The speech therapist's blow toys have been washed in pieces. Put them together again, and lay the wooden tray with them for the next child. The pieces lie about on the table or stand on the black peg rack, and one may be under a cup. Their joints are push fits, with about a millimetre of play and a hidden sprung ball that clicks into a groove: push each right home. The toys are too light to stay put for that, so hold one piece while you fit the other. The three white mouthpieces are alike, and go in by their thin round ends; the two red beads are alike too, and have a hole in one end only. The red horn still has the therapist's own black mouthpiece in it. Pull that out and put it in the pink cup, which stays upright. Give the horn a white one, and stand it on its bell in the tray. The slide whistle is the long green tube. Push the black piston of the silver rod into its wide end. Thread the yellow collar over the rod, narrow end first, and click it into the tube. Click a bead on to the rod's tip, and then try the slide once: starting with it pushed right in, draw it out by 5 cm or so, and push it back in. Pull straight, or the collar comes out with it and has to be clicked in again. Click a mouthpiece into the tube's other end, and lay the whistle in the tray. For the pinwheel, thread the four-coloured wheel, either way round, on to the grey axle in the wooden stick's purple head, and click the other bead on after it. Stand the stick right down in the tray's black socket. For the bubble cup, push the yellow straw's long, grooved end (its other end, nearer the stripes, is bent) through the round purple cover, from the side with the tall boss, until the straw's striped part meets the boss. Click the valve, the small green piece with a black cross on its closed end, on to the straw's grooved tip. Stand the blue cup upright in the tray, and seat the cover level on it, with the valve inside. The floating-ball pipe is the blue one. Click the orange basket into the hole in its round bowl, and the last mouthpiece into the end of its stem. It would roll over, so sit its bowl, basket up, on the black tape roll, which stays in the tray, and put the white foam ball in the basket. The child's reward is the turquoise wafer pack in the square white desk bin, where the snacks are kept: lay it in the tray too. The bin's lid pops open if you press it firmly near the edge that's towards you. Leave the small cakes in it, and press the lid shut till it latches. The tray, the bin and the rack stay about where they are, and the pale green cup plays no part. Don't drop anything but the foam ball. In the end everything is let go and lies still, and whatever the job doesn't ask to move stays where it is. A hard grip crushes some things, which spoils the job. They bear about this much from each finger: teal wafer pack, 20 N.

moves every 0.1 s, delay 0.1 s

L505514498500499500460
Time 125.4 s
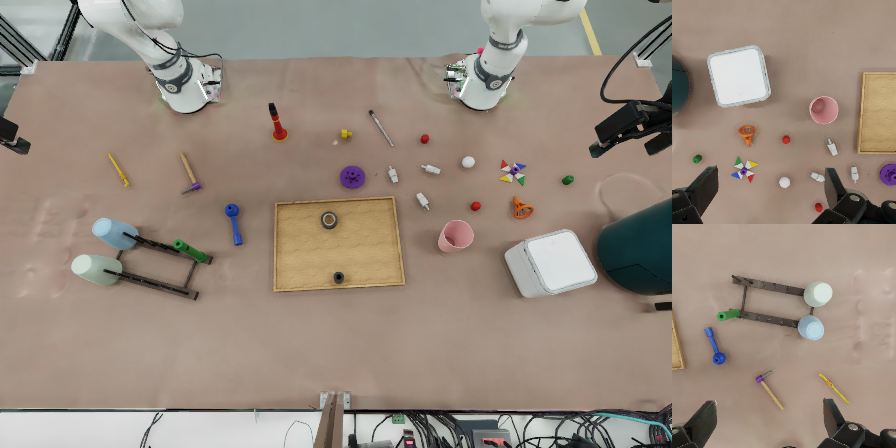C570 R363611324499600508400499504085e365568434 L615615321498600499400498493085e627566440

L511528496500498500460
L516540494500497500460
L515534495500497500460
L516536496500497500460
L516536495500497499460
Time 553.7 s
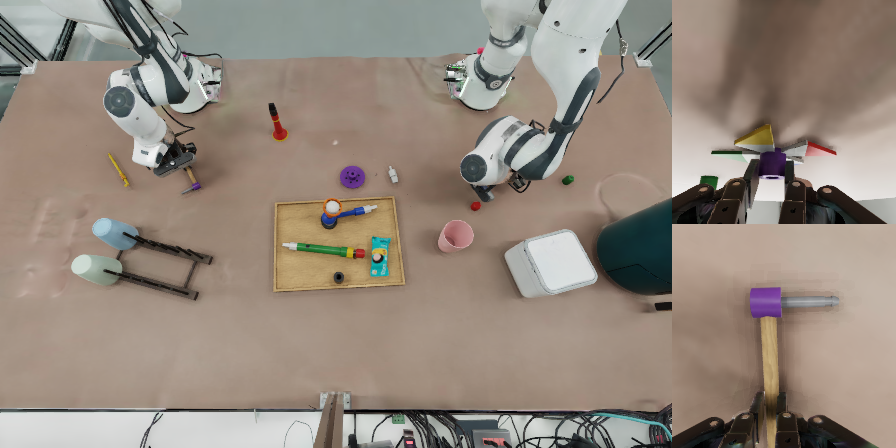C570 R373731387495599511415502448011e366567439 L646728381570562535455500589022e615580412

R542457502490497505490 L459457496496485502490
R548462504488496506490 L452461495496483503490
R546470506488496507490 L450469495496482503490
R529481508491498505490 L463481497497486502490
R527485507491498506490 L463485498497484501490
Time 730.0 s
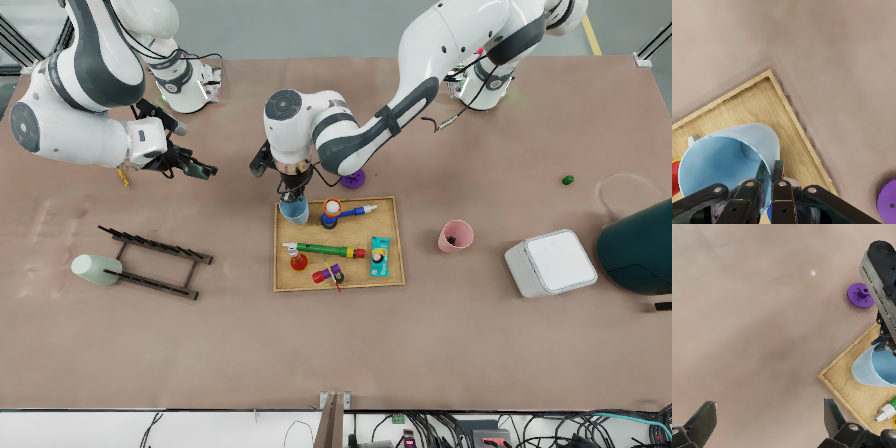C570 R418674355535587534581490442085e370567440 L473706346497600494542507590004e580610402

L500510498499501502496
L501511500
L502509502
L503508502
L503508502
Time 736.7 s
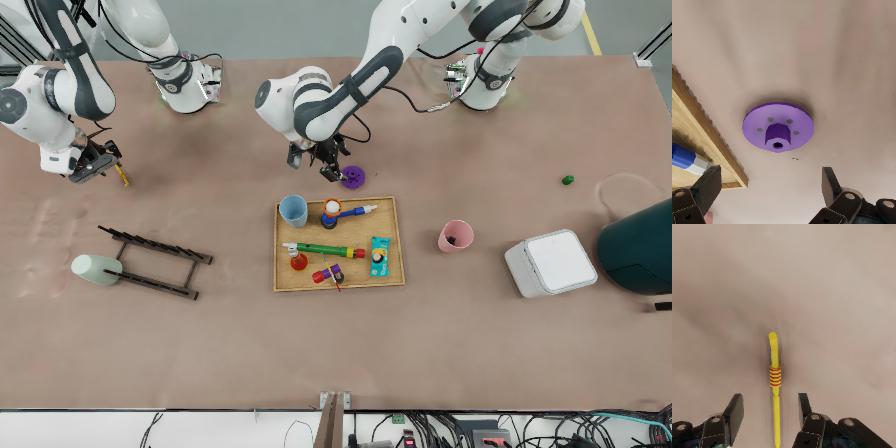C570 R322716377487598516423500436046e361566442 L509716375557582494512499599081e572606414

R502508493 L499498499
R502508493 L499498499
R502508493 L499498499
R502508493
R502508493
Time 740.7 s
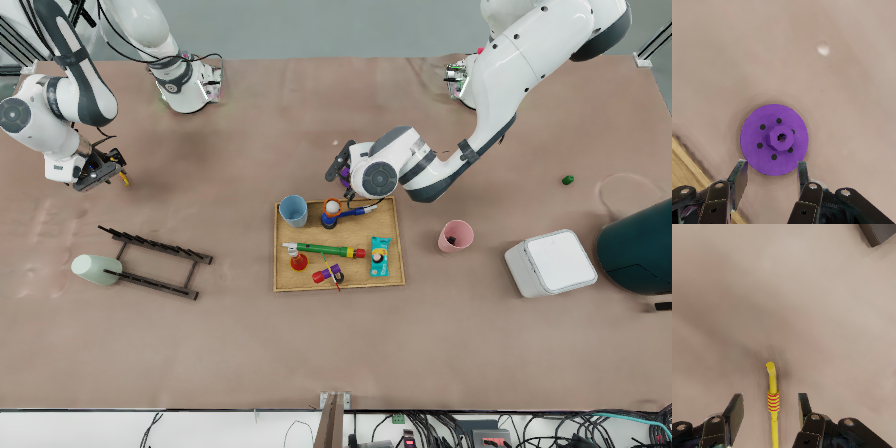C570 R325719371489598514423501436046e357567438 L516720367491587548559466573042e609601392

R502500500 L501500507512503529500
R502500501 L500499506511502530500
R502500501 L498498506511501530500
L498497505510501531500
L497496505509500531500
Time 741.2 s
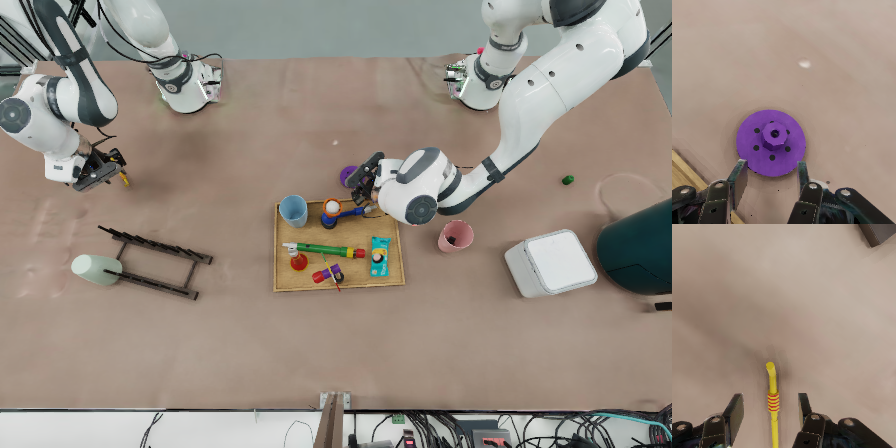C570 R325719371489598514423501436046e357567438 L519721367470574560573478565042e623608385

L497495504508499531500
L496493504508499531500
L495492505506498524500
L493490506504497516500
L491487506503497510500
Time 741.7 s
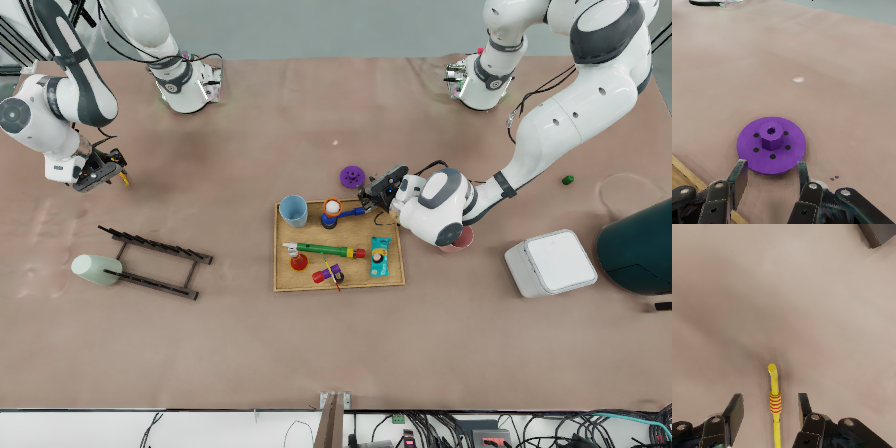C570 R326719371490598515422501437046e358567438 L521724366452557566579496561042e636620380

L490485506501497506500
L491485505501497505500
L493487504501497504500
L495489504501497504500
L496490503501497503500
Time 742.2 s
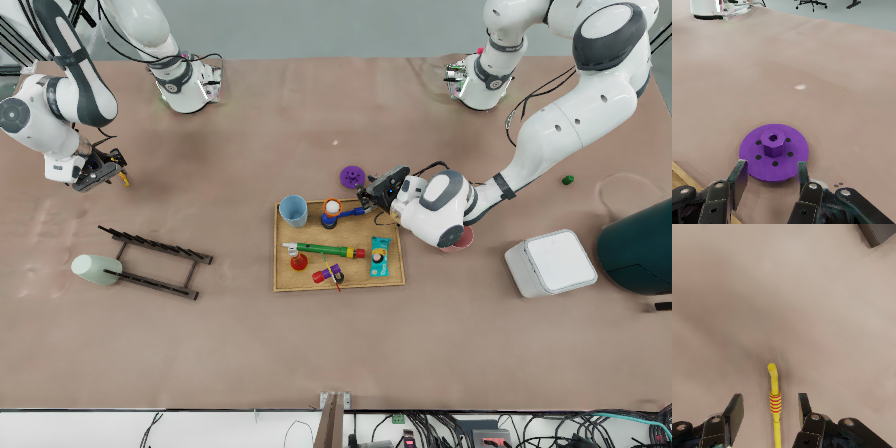C570 R326719371490598515422501437046e357567438 L520723366450555567579498561042e638623380

L496490503501497503500
L496490503501497503500
L496490503501497503500
L496490503501497503500
L497491503500497503500
L499494504
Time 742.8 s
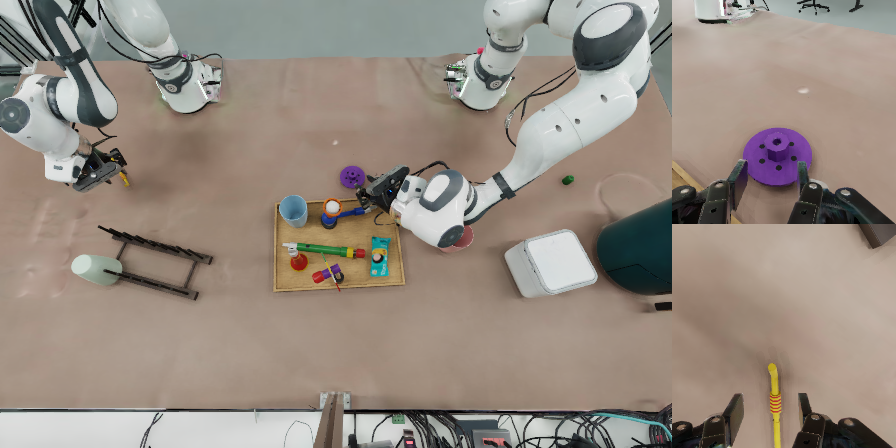C570 R326719371490598515422502437046e357567438 L519721366448553567578499562042e638623380

L502496505
L504498505
L504498504
L503498504
L503498504
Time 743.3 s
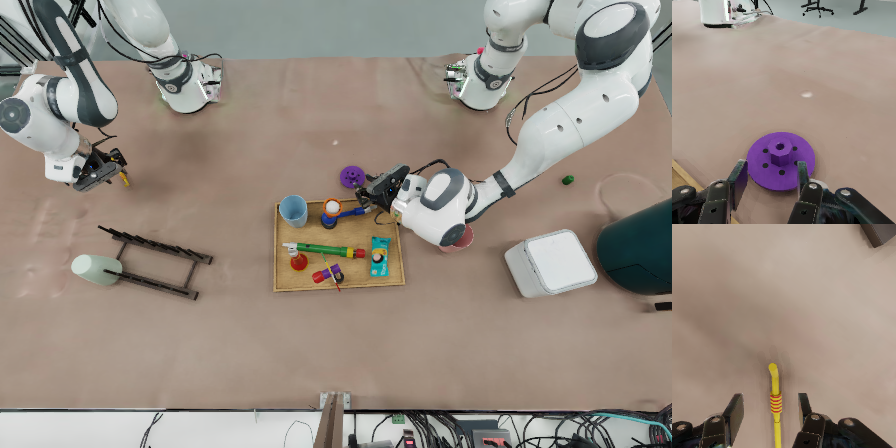C570 R326719371490598515422502437046e357567438 L518721366446552566577500563042e639622380

L503498504
L503498504
L503498504
L503498503
L504499502
L503499501
L503499500
L502499500
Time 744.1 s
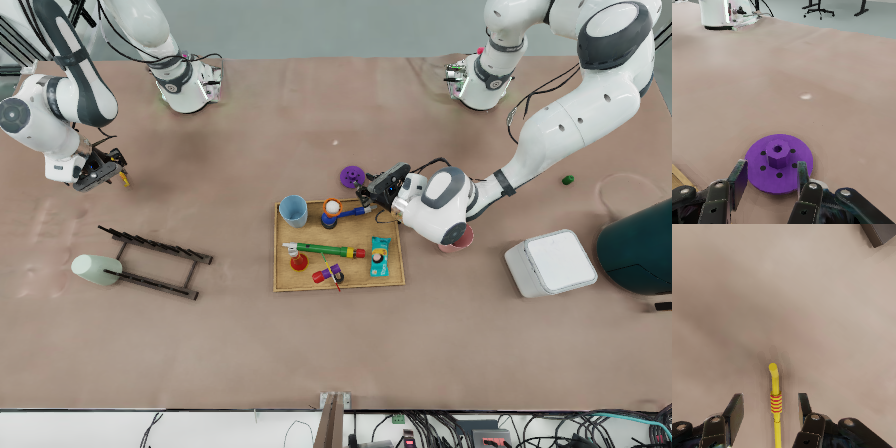C570 R326719371490598515422502437046e357567438 L518720367445552566577501564042e639622380

L502499500
R498508501 L496502504499509499500
R497518502 L491506509499517499500
R497525503 L486510513499524499500
R497530502 L483517510498526498500
R500528499 L485521504498521498500
R501526497 L487524502499513498500
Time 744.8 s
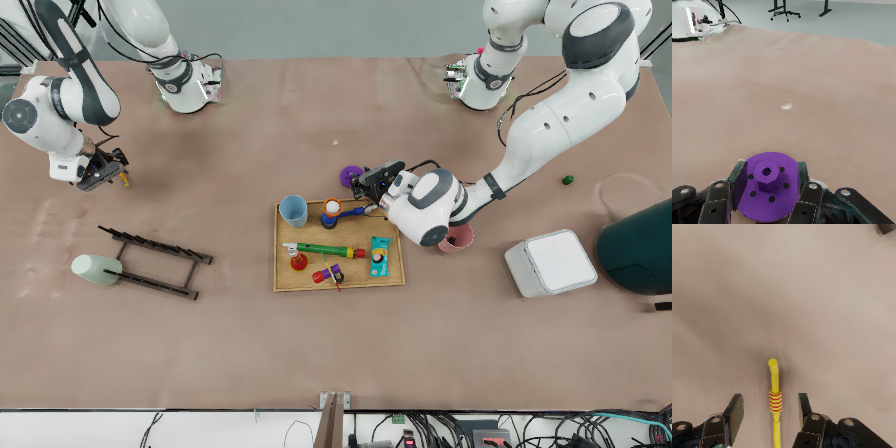C570 R325722373489598515423501436046e355568437 L516718373458552575588502548042e631623379

R500522496 L493526501500507499500
R499519494 L498526501501504499500
R499515493 L502524500501503499500
R500514493 L501522500501503499500
R500514492 L499521501500503499500
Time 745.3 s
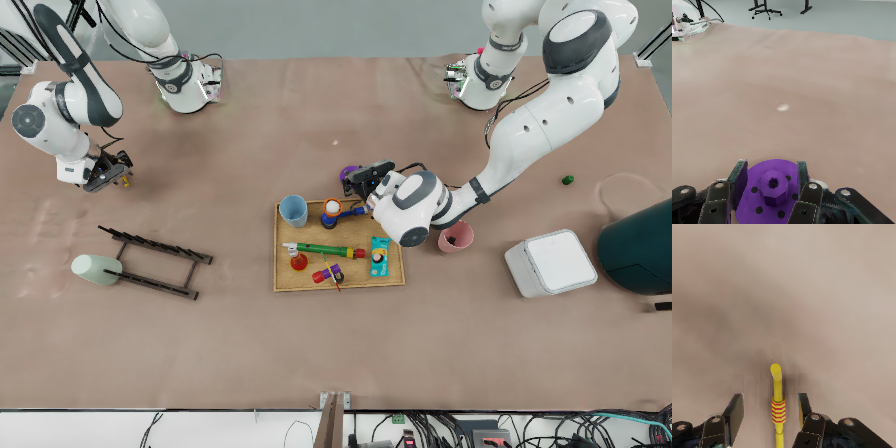C570 R325727375490598515423502436046e350569434 L512721376464552578591502541042e625625379

R500514492 L499520501500503499500
R500515492 L498520501499503498500
R501515492 L497521502499502498500
R501513491 L498520501
R501511490 L498520500
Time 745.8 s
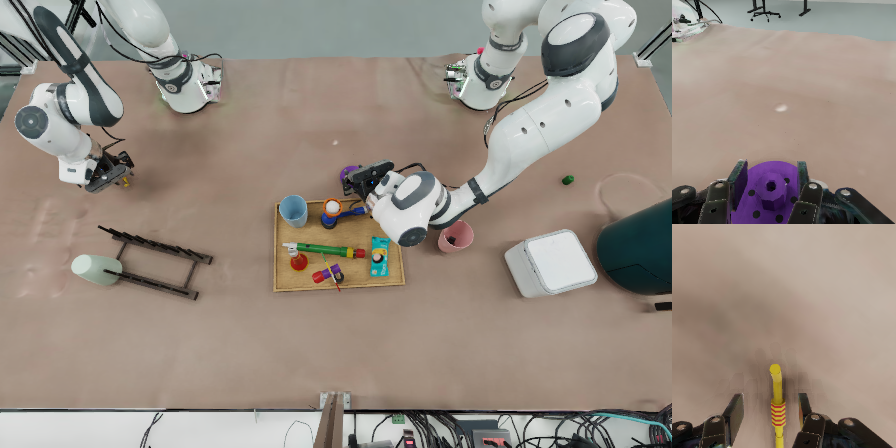C570 R324729376490598515423502436046e348570433 L512722377464551578591502541042e624626378

R501510490 L499519499
R501509490 L500519499
R501509490 L500519499
R501509490 L500519499
R501508490 L500519499
R502509490 L500519499
R502509490 L499516499
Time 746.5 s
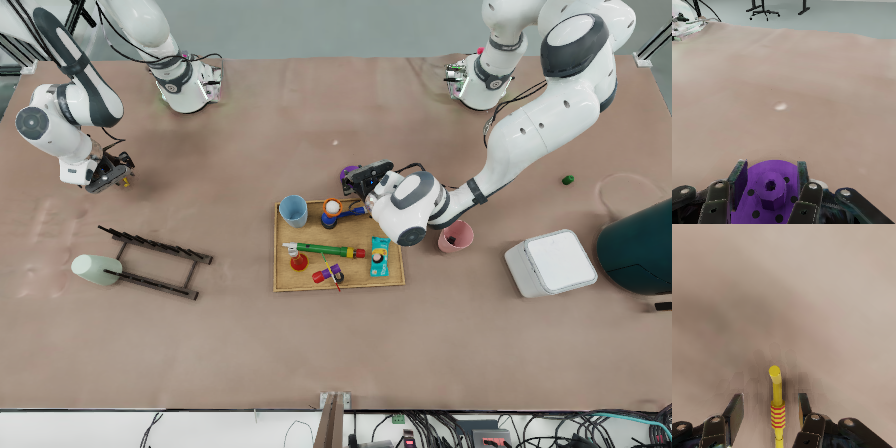C570 R324730375490598515423502436046e348570432 L512724378465552578592502540042e624627378

R502509491 L497512498
R501509491 L497506496
R501508491 L497502495
R501508491 L498500495
R501508491 L499499495
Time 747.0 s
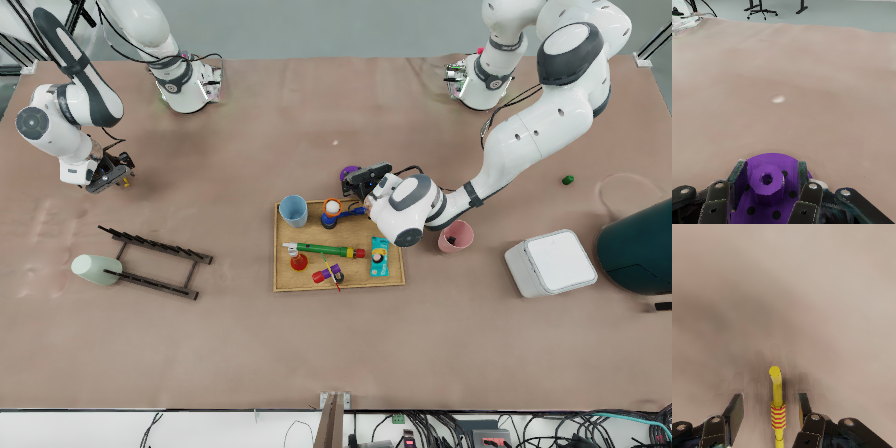C570 R324730375490598515423502437046e347570432 L512727378465552578592502540042e624630377

R501508491 L499499495
R501508491 L499499496
R501508491 L500499496
R502507493 L500499496
R501505496 L500499496
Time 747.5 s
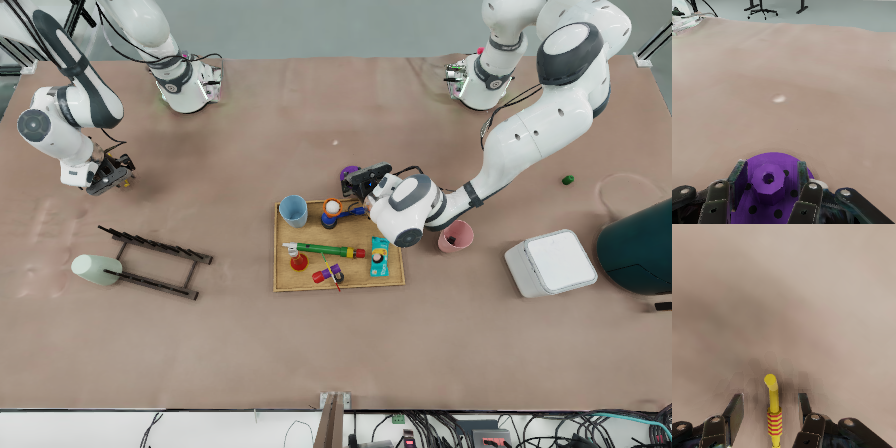C570 R324731374490598515423501437046e346571431 L512727378465552578592502540042e624630377

R500502498 L500499496
L500499496
L500499496
L500499497
L500499499
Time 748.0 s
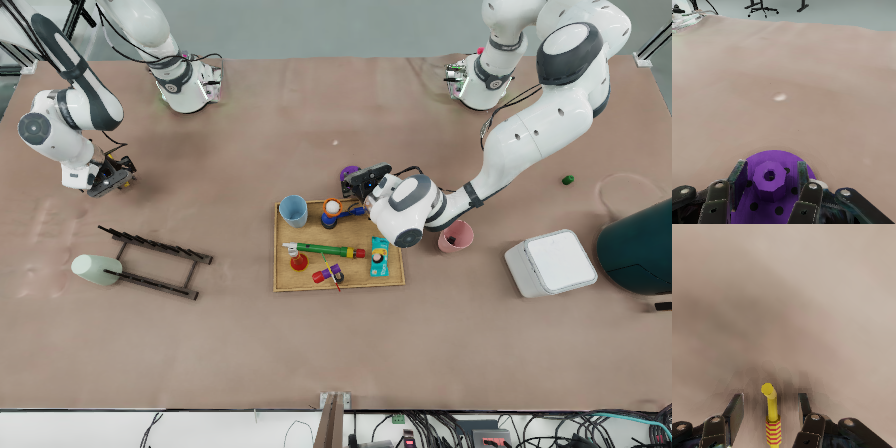C570 R325732373491598515422502437046e344572430 L512727377465552578592501540042e624630377

hold
hold
hold
L501499501
R500499500500499500460 L501498501501501500460
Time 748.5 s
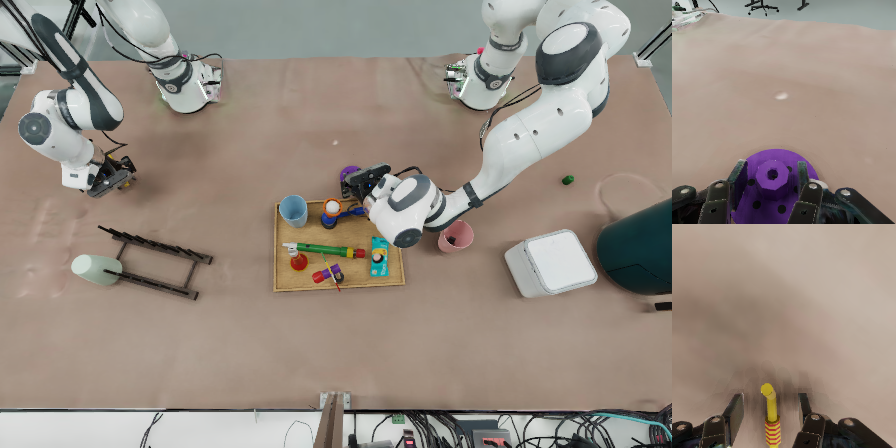C570 R325732373490598515422502437046e344572430 L511727377466553578592501540042e623630377

R500499500500499500460 L501499500501501500460
R500499500500499500460 L500499500501501500460
R500499500500500500469 L500499500501501500474
R499499501500500500483 L500500500501500500474
R499499501500500500493 L500500501500500500474
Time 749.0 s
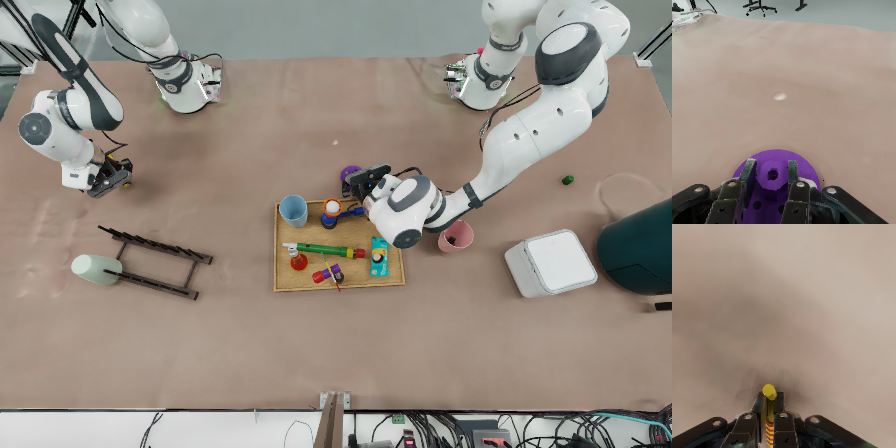C570 R325732373490598514422502437007e345572430 L512727377466553578592500539027e623630377

R499499501500500500494
R499499501500500500493
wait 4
R500489500 L500490501
R500478500 L500480501
R511468497500501498494 L497473501502497498490
R521461496501502496494 L496468500503494495490
R525462498502502496494 L498469500503493494490
R531466498503502494494 L498472500503492492490
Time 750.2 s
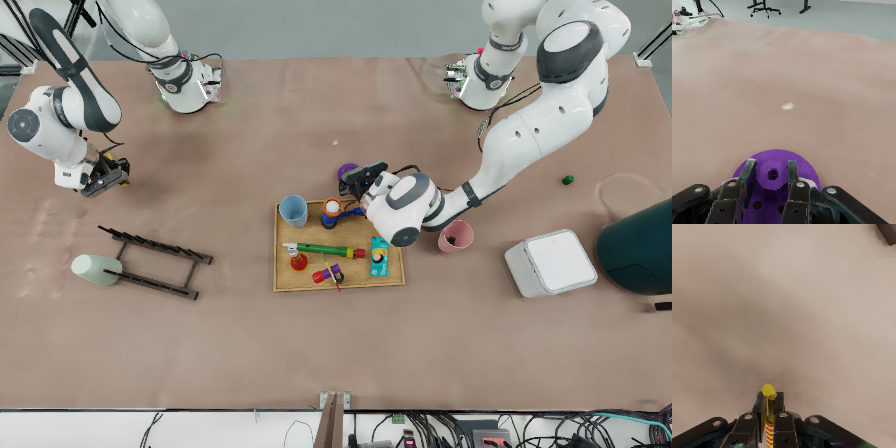C570 R328726370494599514421504439007e350570433 L509723377465552578591498542027e623630378

R536472497503503493494 L498473501504490490490
R542477494503504491494 L496475503505488489490
R534483495502502492494 L498479504504490492490
R537484492502502492494 L496481505504490492490
R539484491502503491494 L494481505505489491490
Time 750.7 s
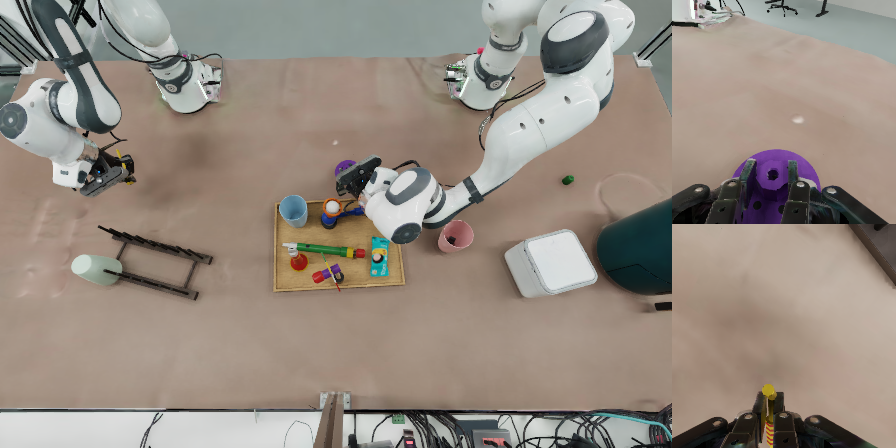C570 R340717367503599515419511442007e359567438 L506717376463553577585486551027e623626378

R545482489503504489494 L492481504505487490490
R537484492502503491494 L494483503504490492490
R538483491502503491494 L494483503504490492490
R541482491502503490494 L493482503504489491490
R546480489503504489494 L491481503505487490490
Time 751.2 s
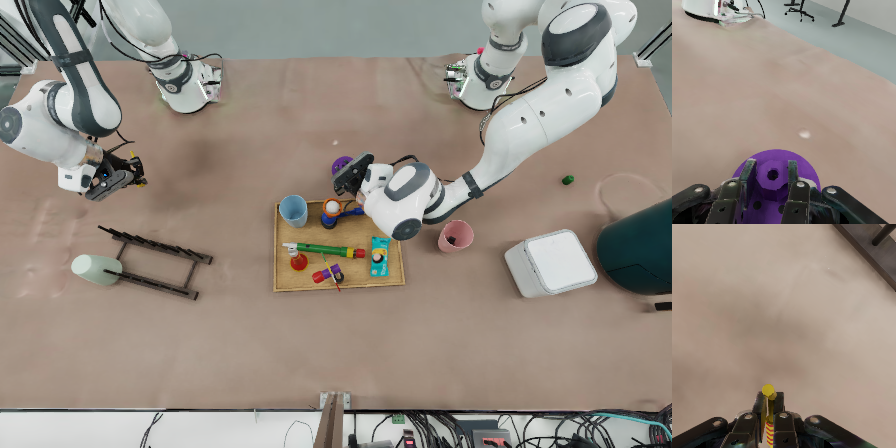C570 R353713363513598516417520447007e362567438 L503713376460552575577474559027e622623379

R538483491502502491494 L493484503503489492490
R539482490502503491494 L494484503503489491490
R542482490503504490494 L493484503504489490490
R548481489503505488494 L492483502505487489490
R539484490503504491494 L494486502504490492490
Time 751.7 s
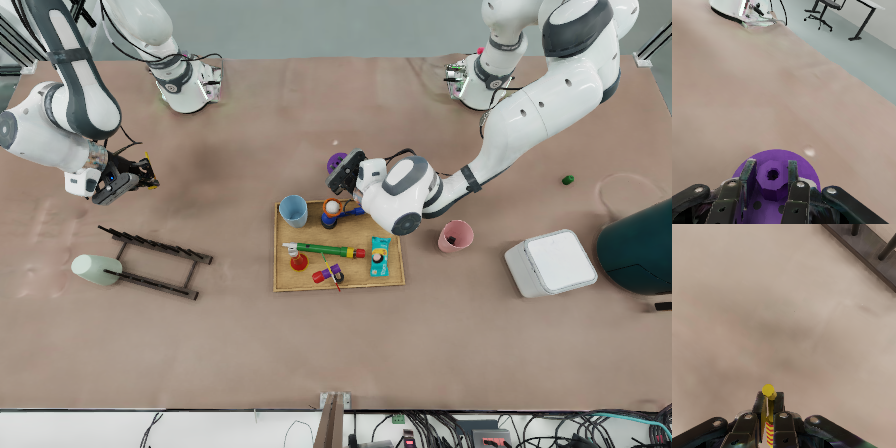C570 R366708359524596518418529451007e363567438 L499709376456552573565462566027e621620380

R541484489503505490494 L494486501504489492490
R544484488504506489494 L494486501504488491490
R550483486504506488494 L492486500505487489490
R541486488504505490494 L495488501503490491490
R544486487504505489494 L495487501504489491490
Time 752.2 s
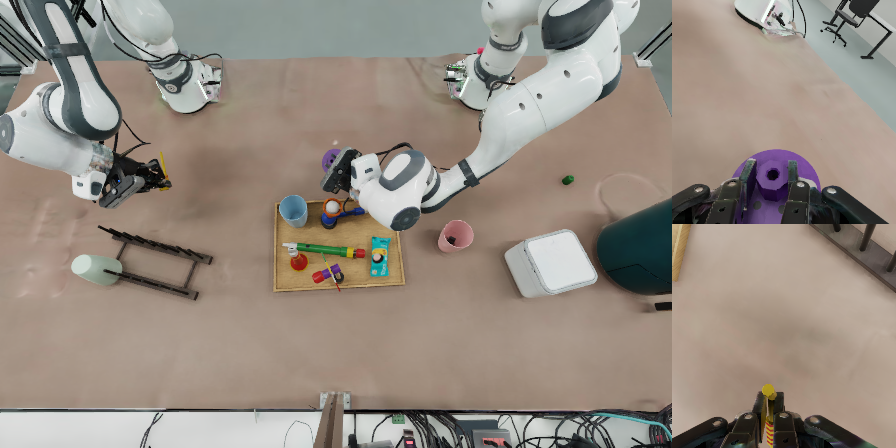C570 R379703355533593518419538455007e364567438 L495706376453552572553451570027e620617382

R547486486505505488494 L494487500504488491490
R552485484505506486494 L493486500505487490490
R543488486504505488494 L496489500503490492490
R545488486505505488494 L496488500504489491490
R547486485505505487494 L494488499504488490490
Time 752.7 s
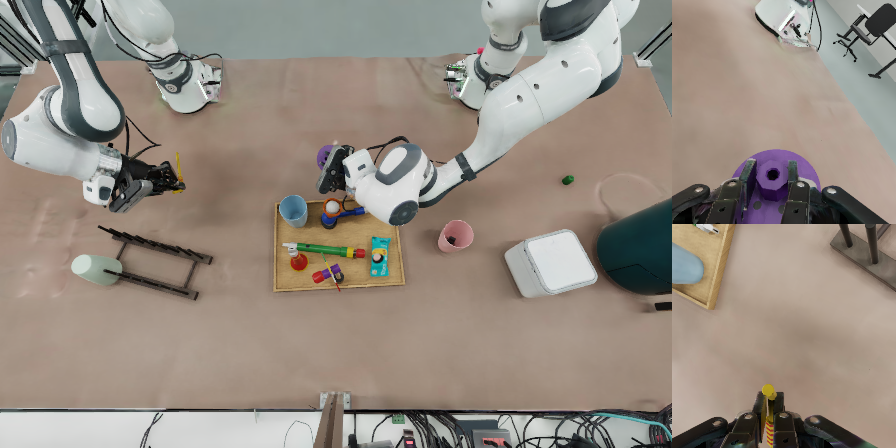C570 R392698351542589518421546460007e364567436 L491703376450551570540442571027e618614383

R553484483506506486494 L493486499505486489490
R544486486505505488494 L496488499504489492490
R545486485505505487494 L496488499504489492490
R547484485505505487494 L495488499505488491490
R552482483506505485494 L493487498506487490490
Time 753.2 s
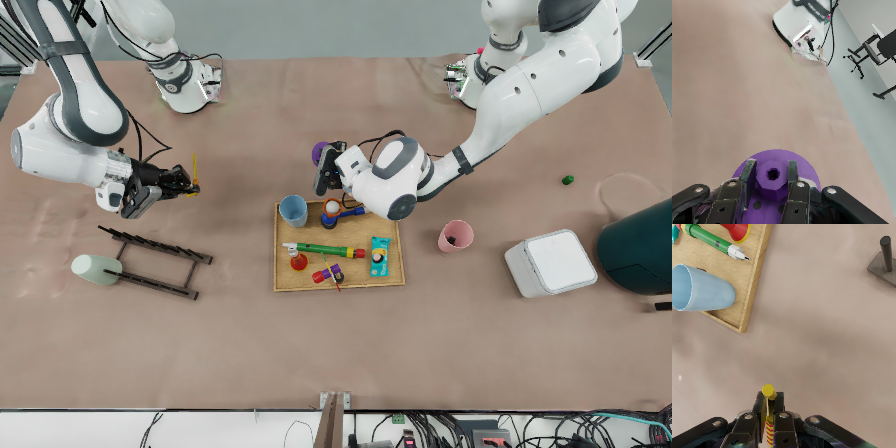C570 R405694347552584519424555465007e363569432 L487699376447551568526434570027e616612384

R543485486505504488494 L495489499504489492490
R544484485506504487494e493508480 L495488498504489492490
R546483484506505487494 L494487498505488491490
R551481483506505486494 L493486498506486490490
R542485486505504488494 L496489498504489492490
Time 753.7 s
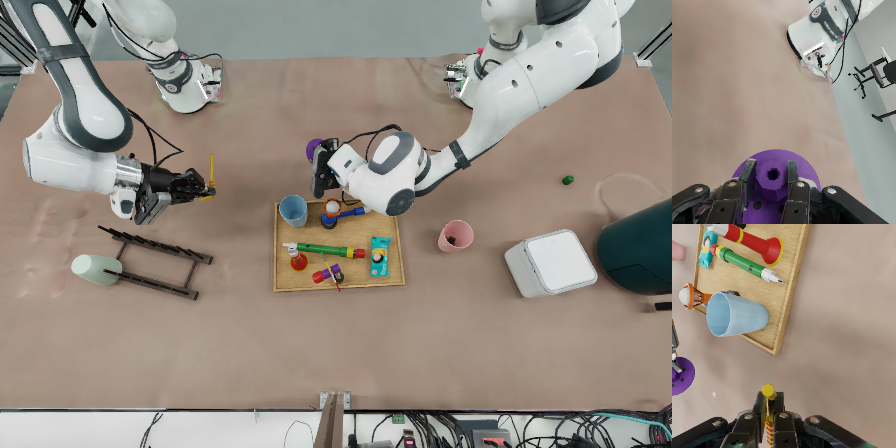C570 R419690342561577519429564471007e361570428 L483696376444551566511426566027e614610386

R542485485506504488494 L495489498504489492490
R544484483506505487494 L495488498505488491490
R549481481507506486494 L493487497506486490490
R541484484506504488494 L496488497504489492490
R543484483506504488494 L496488497504488492490
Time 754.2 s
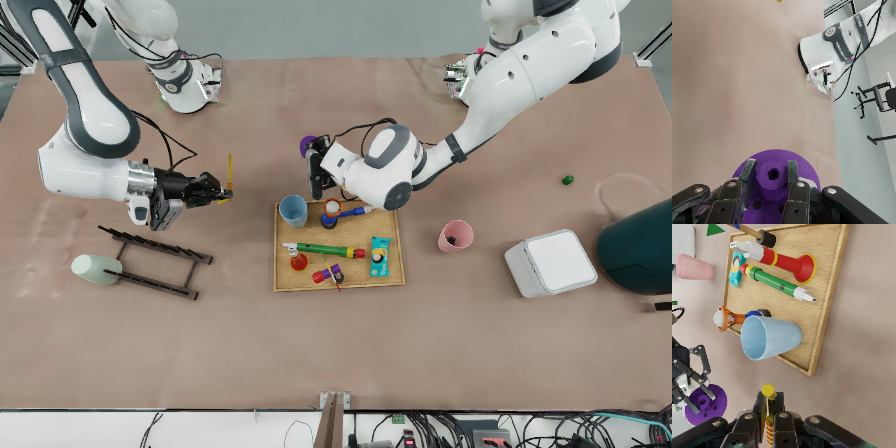C570 R432685338570569519435572477007e361572423 L479693376442551563496420560027e612607387

R546483482506505487494 L495487497505487492490
R551481480506505485494 L493486497506486491490
R542484483505505488494 L496489497504489493490
R543485481505505488494 L495488497505488492490
R545483479506505488494 L493486496507486491490
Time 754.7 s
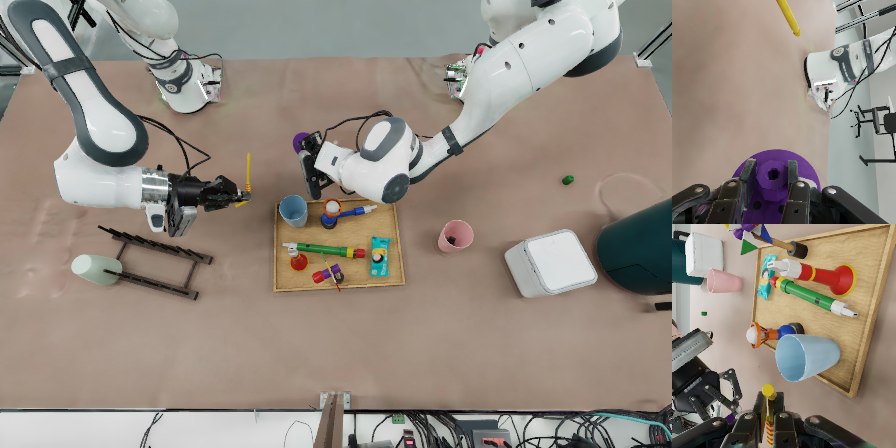C570 R445680335577560520442580482007e360575417 L475690376439551561483417552027e610605389

R543484480505505488494 L493486496507486491490
R543484480505505488494 L491484495509484490490
R542484480505505488494 L488481494510482489490
R537485482505505489494 L486479492512480488490
R533486483505504490494 L484478491513479487490
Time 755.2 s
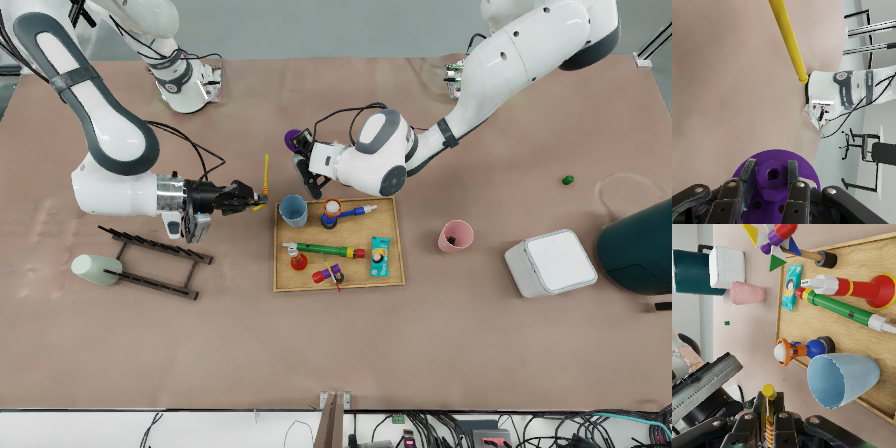C570 R457676331583552519449585487007e359579412 L470686376435550557466414537027e608603391

R524489486504504492494 L484477489513479487490
R517491488503503494494 L484477486514479488490
R512493490503503495494 L489480486509484492490
R510493491502503495494 L492483482506488495490
R509493492502503496494 L495485480504491497490
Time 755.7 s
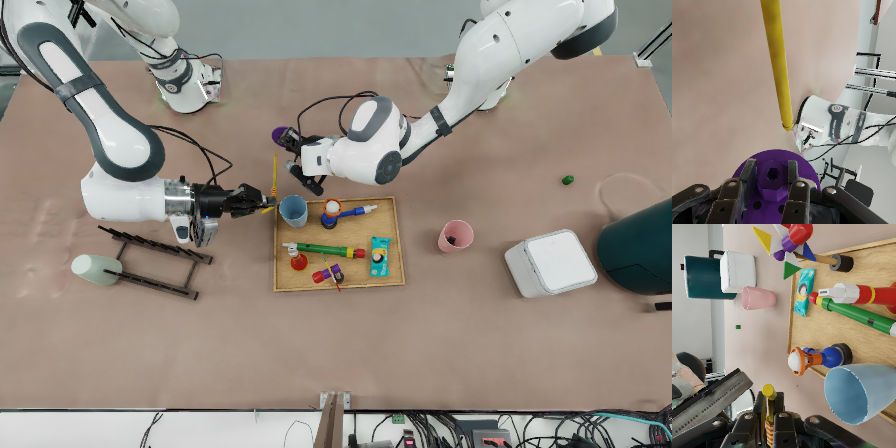C570 R462675329585548519453587489007e359581409 L464681375432551552448416513027e605600395

R509493492502503496494 L495486478503492498490
R509493492502503496494 L497487479502494499490
R509493492502503496494 L497488481501495500490
R509493493502503496494 L498489483501497500490
R509493493502503496494 L499490486
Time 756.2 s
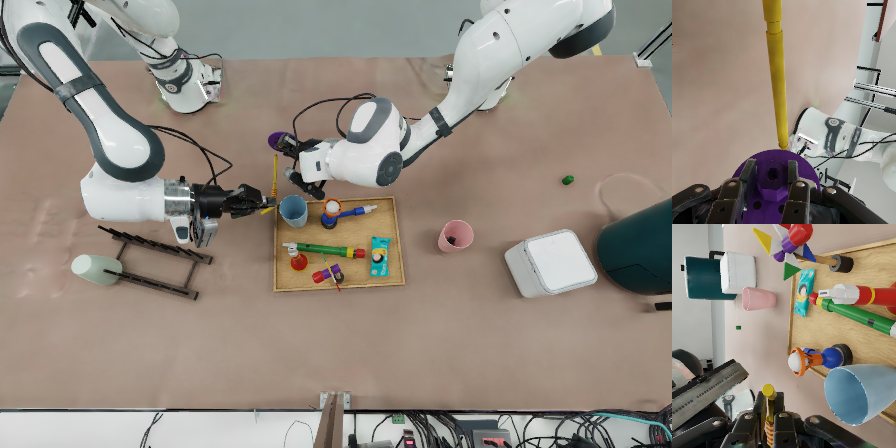C570 R462675328586548519453588490007e359581408 L463680370430552549444417508027e603600395

R508495494502502496494 L499490487
R507496495502501497494 L499491486
R506496495502501497494 L499492488
R506496495501501497494 L499493490
R506496496501501497494 L498493492
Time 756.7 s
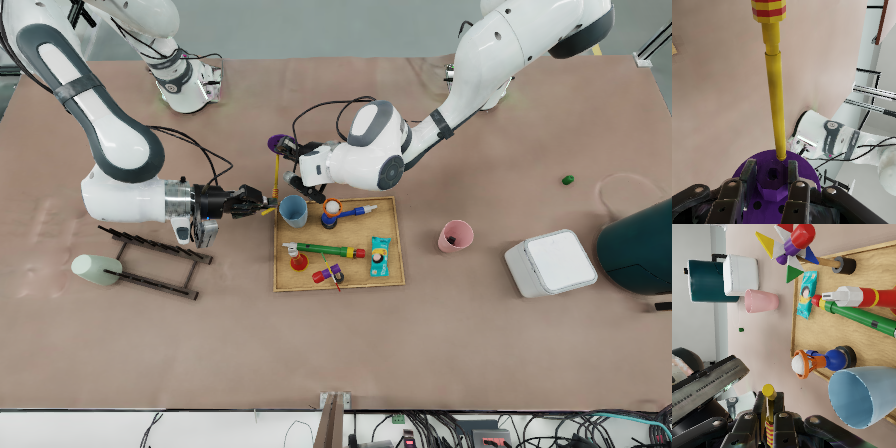C570 R463674328586547519454588491007e359582408 L463679367430552549444418507027e603600395

R506496496501501497494 L498494493
R506496496501501497494 L498494494
R505496496501501497494 L498495496
R505496496501501497494 L499495496
R505496496501501497494 L499495497
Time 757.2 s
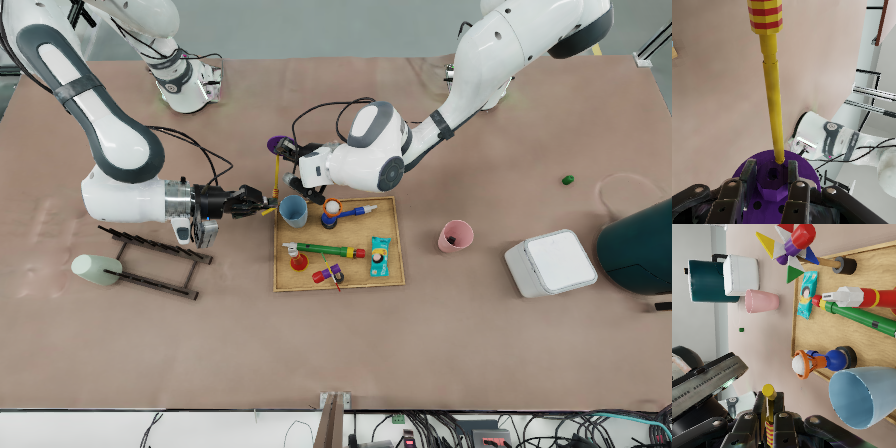C570 R463674328586547519454588491007e359582408 L463678366430552549444418507027e603600395

R505496496501501497494 L499495498
R505496496501501497494 L499496498
R505497496 L499496498
R503498497 L499496498
R501499498 L499496499
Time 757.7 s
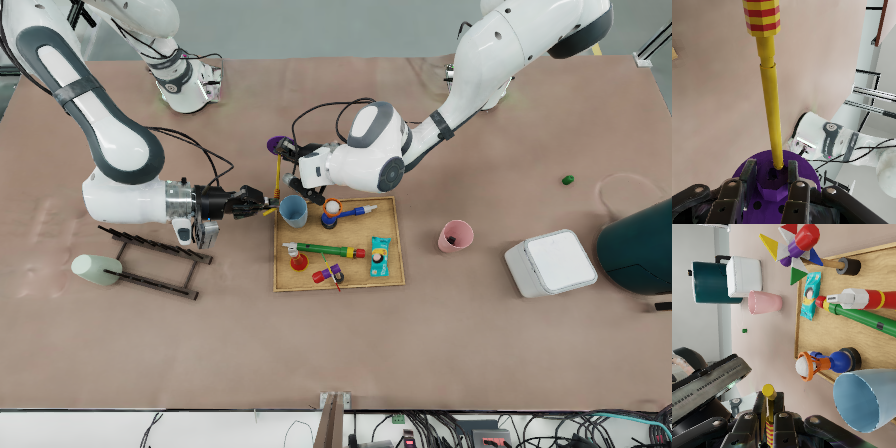C570 R464673327587545519455589492007e359582407 L463678366430552549444418507027e602600395

L499496499
L500497499
L500498499
L500498499
hold
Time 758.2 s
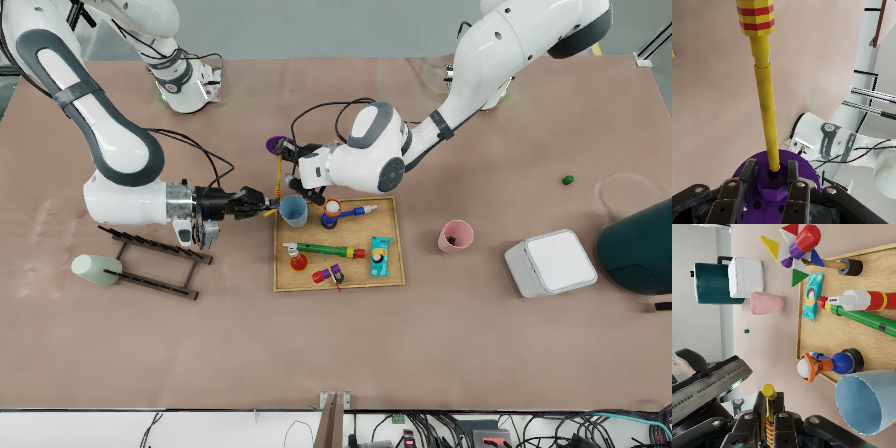C570 R465673327588545519456589492007e359583407 L462678365429551549444417506027e602600395

hold
hold
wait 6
L502498499
L502496498498501500490
L502496497
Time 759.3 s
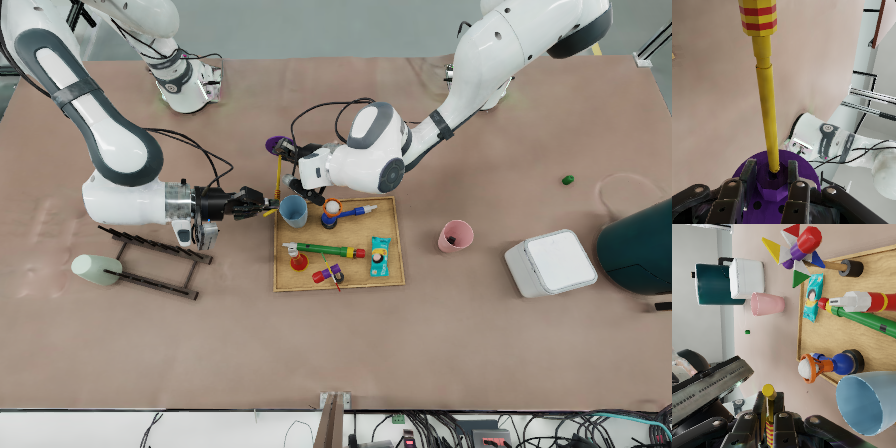C570 R465673327588544518456590492007e358583407 L462677365429551549444417506027e602600395

L501497496
L501499496
L501500496
L501501497
L501502498
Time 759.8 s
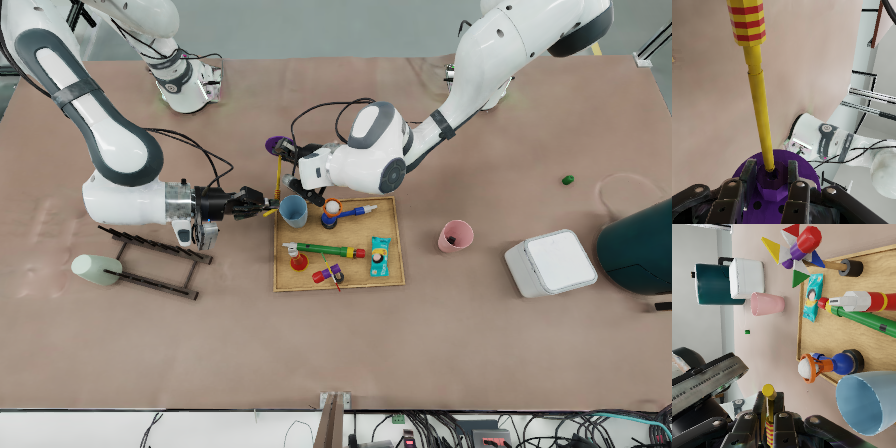C570 R465673327588544518456590492007e358583407 L462676364429551549445417507027e602600396

L500502498
L500502498
L500502498
L501502497
L501502497
L501501497
L501501497
L501501497
L501501498
L501501497
L501501498
L501501497
L501501498
L501501498
L501501498
L501501498
L501501498
L501501498
L501501498
L501501498
L501502498
L501502498
L501502498
L501502498
L501502498
L501502498
L500501498
L500501498
L500501498
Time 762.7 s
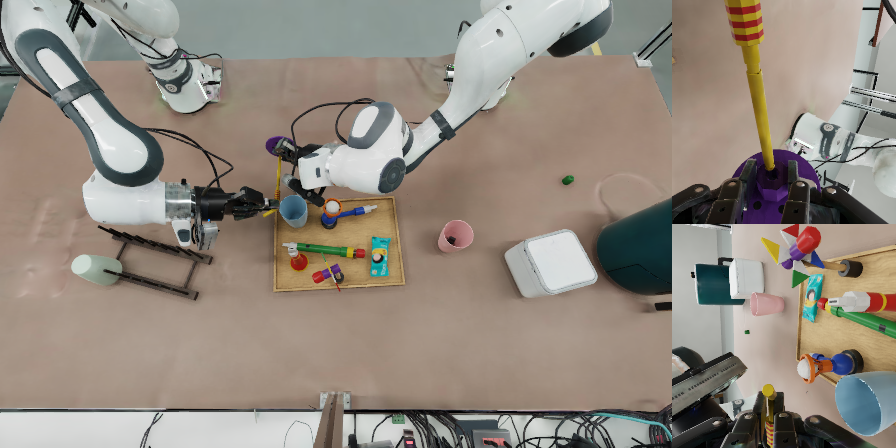C570 R464673327588545518456590492007e358583407 L463676364430552549445417508027e602600396

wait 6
L499501498
L499501498
L498502497
L498502497
L498502497
L498502497
L498502497
L498502497
L498502497
L498502497
L498502497
L498501497
L498501497
L498501497
L498501497
L498501497
L498501497
L498501497
L498501497
L498501497
L498501497
L498501497
L498501497
L498501497
L498501497
L498501497
L498501497
L497501497
L496502497
L496502497
L495502497
L495502497
R501500502 L496502497
R501500502 L496502497
R502500502 L496501497
R502500502 L496501497
R502500502 L496501497
R502500502 L496501497
R502500502 L496501497
R502500502 L496501497
R502500502 L496501497
R502500502 L496501497
R502500502 L496501497
R502500502 L496501497
R502500502 L496501497
R502500502 L496501497
R502500502 L496501497
R502500502 L496501497
R502500502 L496501497
R502500502 L496501497
R502500502 L496501497
R502500502 L496501497
R502500502 L496500497
R502500502 L496500497
R502500502 L496500496
R502500502 L496500494
R502500502 L496500491
R502500502 L496500488
R502500502 L496499488
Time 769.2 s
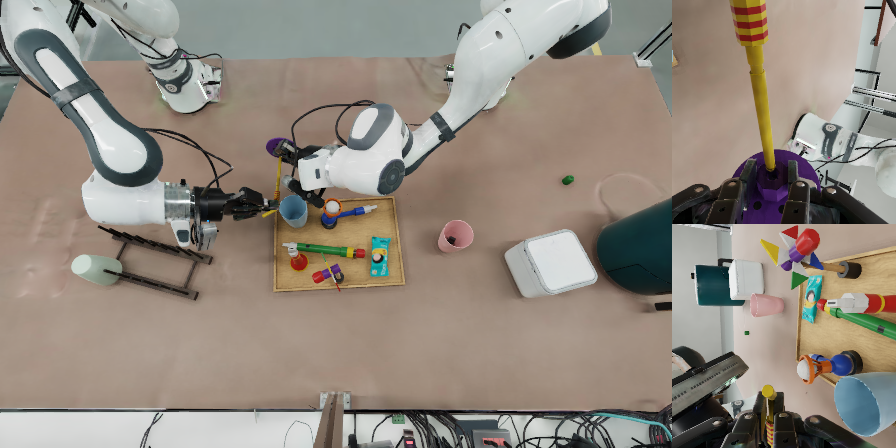C570 R464673326588545518456589492007e358583407 L463677363430552549444417508027e602600395

R502499503 L496499486
R502499504 L496498484
R503499505 L496498483
R503499506 L496498481
R504500507 L496498479
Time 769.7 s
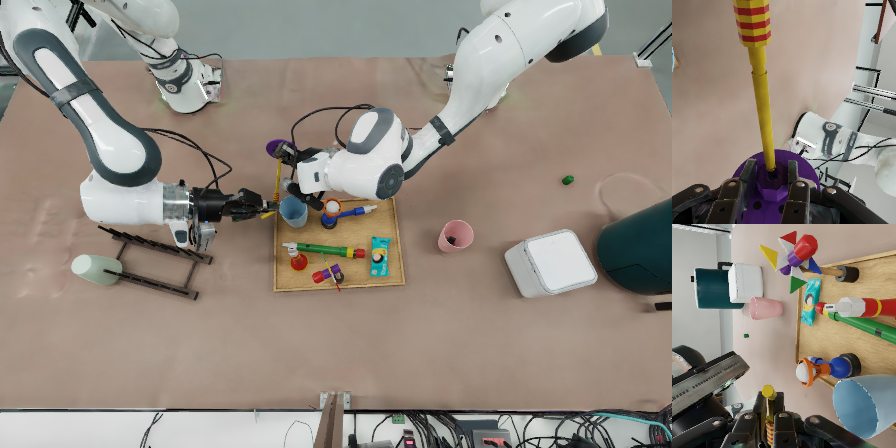C570 R464673325588545516456589492007e358583407 L463677362431552550444417508027e601602394

R504500507 L496498478
R505500508 L496497476499497501490
R505500510502497500494 L496497474499497501490
R505500511502497500494 L496497474499497501490
R506501512502497500494 L496497472499496501490
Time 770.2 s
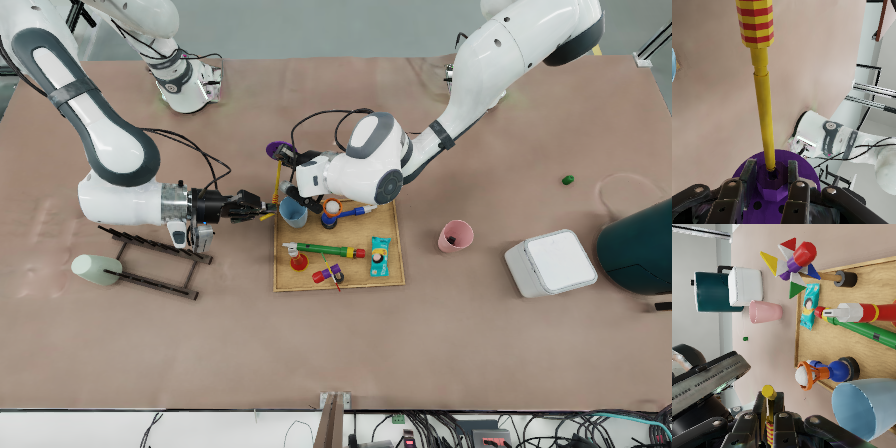C570 R463673324588545515455589492007e358583407 L463677361432552551444418509027e600603394

R506501513502496500494 L496497470499496501490
R506502514502496499494 L496497470498495501490
R507502516503496499494 L500500500500500500490
R507502517503495499494 L500500500
R507502517503495499494
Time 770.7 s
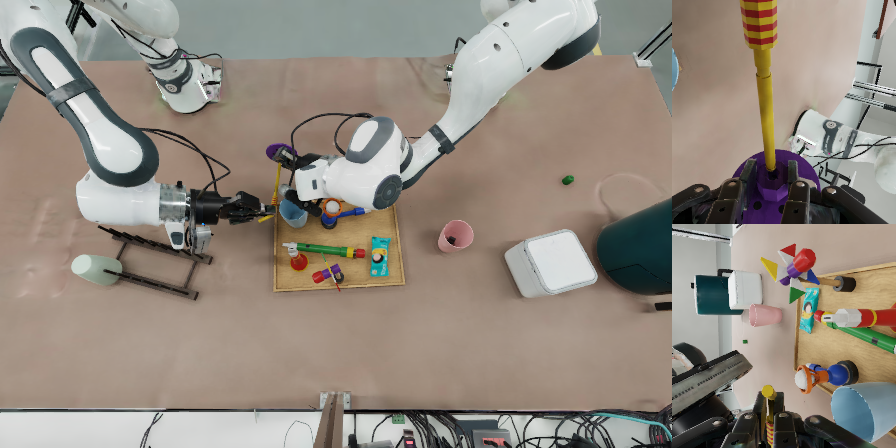C570 R463673323588546514455589492007e358583407 L463677360432551553444418509027e600605393

R507501515503496499494 L500500498
R506501513502496500494 L500500496
R506501513502496500494 L500500496
R506501513502496500494 L500500500
R506501513502496500494 L501500505500498500490
R506501513502496500494 L501500504
R506500512502496500494 L501499507500497500490
R506500511502497500494 L501498509500496500490
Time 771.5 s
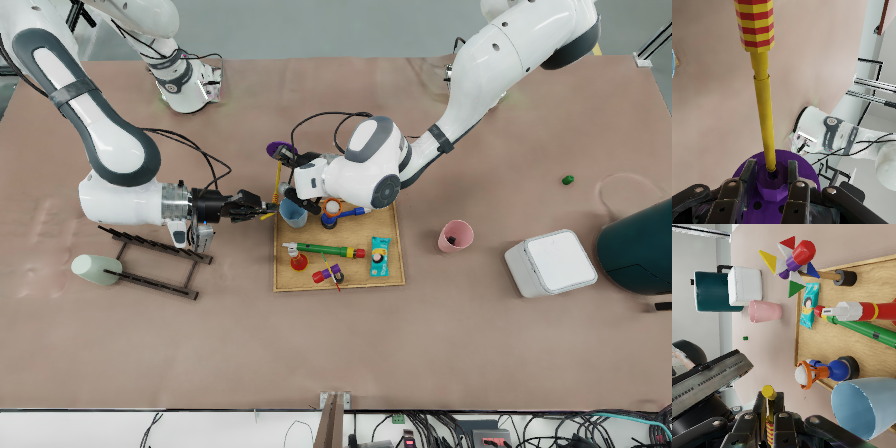C570 R463673324588545515455589492007e358583407 L463678362433551554444418509027e600605393

R505499509502497500494 L501497510500496500490
R503499502 L503496519502498500490
R502497498 L503495524503498500490
R502496496 L503494526503498500490
R502495495 L503494525503498500490
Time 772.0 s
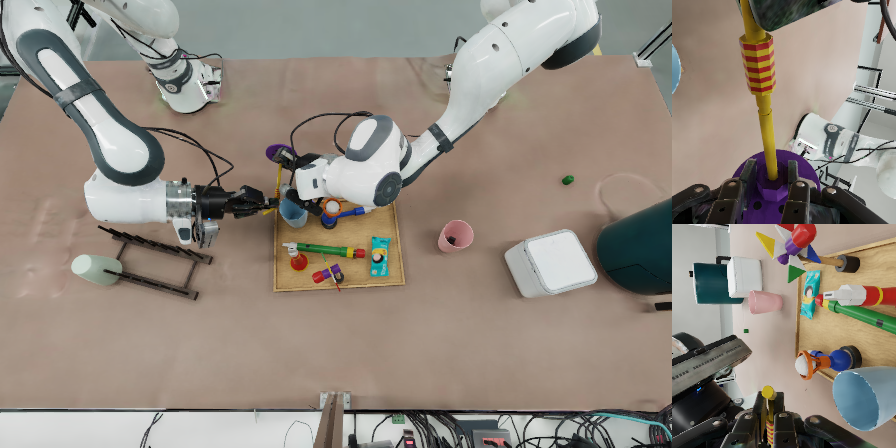C570 R464674328588545519456589493007e358583407 L462679360431552551444418508027e600604393

R502495494 L503494524503499500490
R502495493 L504494523503499500490
R502495492 L503494522503500500490
R502495492 L503494522504500500490
R502496492 L503494522504500500490
